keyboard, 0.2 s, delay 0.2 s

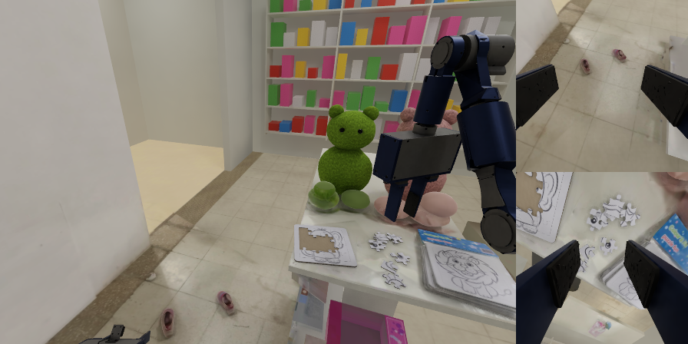R 306 289 445, 0 100 1, 95 0 30, 43. L -377 754 472, 1 66 75, 100 0 -1, 86. Base. Camera 404, 0 41 91, 100 0 0

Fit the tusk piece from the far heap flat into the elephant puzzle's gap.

R> d4 f4 w3 q4
